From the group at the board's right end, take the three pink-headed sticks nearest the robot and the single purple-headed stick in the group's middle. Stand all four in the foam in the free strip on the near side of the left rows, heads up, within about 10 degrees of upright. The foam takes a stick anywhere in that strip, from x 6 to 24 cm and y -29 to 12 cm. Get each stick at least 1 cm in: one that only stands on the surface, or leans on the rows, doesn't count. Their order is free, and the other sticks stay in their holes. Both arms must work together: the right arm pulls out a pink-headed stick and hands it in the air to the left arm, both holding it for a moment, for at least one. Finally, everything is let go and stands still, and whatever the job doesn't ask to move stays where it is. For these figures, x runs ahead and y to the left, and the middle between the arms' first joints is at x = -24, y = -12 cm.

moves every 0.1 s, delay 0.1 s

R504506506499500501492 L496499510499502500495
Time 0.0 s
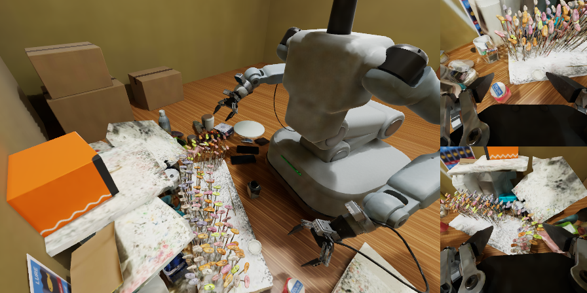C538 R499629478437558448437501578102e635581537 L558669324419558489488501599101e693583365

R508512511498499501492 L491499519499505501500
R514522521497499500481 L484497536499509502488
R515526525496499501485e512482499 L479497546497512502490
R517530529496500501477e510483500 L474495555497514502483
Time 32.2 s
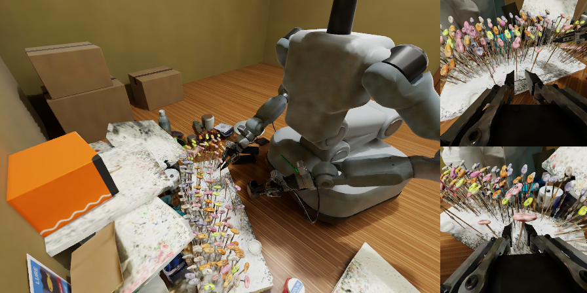C538 R500677431436554446435499576022e611606530 L535674390412545510511499599022e678597353

hold
R506495504
R512491509
R519486517
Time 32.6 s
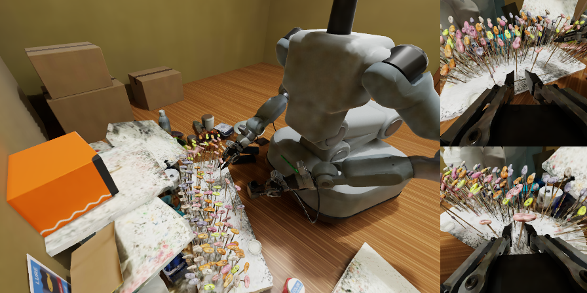C538 R501676432436554445435499576022e612605531 L535674390412545510511499599022e678597353

R523482522
R526481523
R526481522
R521485518
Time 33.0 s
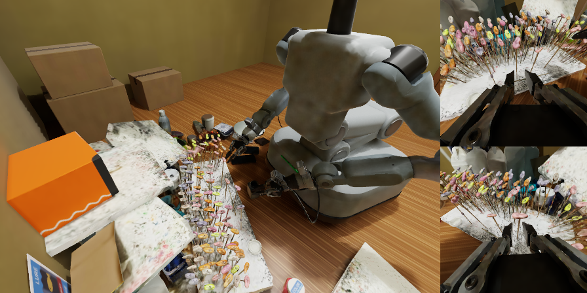C538 R512669441436554445435499576022e620594539 L535674390412545510511499599022e678597353

R516488514
R508493507
R502497503
hold
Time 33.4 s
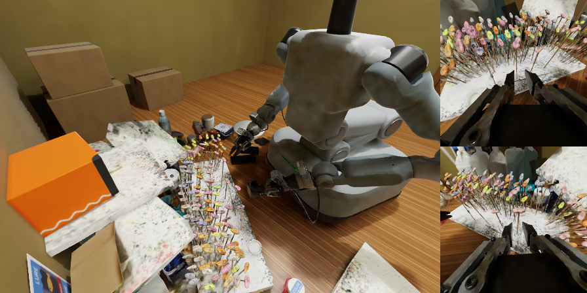C538 R515666444436554446435499576022e623587542 L535674390412545510511499599022e678597353

hold
hold
hold
hold
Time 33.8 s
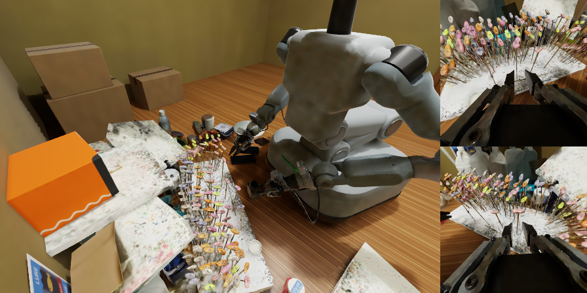C538 R515666444436554446435499576022e623587542 L535674390412545510511499599022e678597353

hold
hold
hold
hold
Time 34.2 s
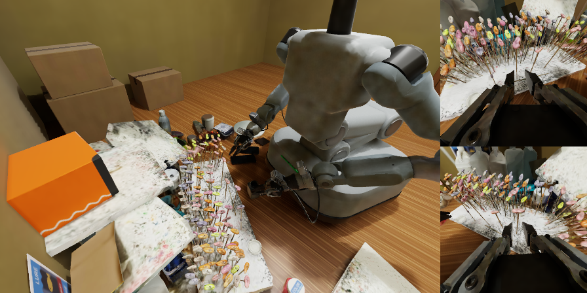C538 R515666444436554446435499576022e623587542 L535674390412545510511499599022e678597353

hold
hold
hold
hold
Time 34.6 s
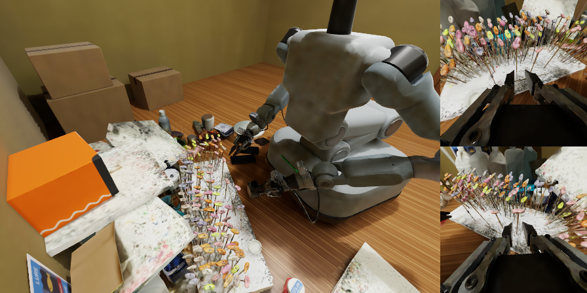C538 R515665444436554446435499576022e623587542 L535674390412545510511499599022e678597353

done
